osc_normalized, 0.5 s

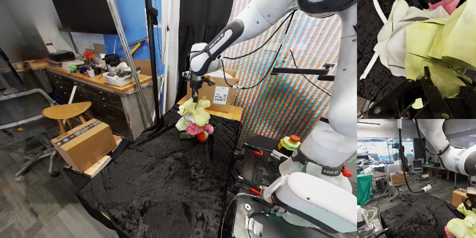R 574 -169 210, -1 3 -100, -50 87 3, 27. Camera 283 538 616, 41 -71 -57, -86 -51 2

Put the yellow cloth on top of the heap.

[0.002, -0.003, 0.000, -0.001, -0.002, -0.004, 1.00]
